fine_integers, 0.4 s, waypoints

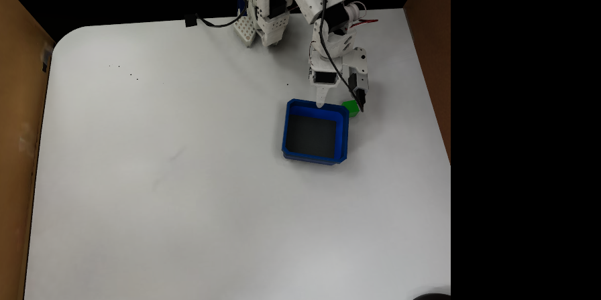R 186 85 70, 19 10 -98, -96 23 -17, 26. Camera 486 -99 625, -35 2 -94, 5 100 0
18583,8483,6950,-18278,22853,-681,2584

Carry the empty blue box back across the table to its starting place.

19534,8469,3790,-17839,22821,-805,2636
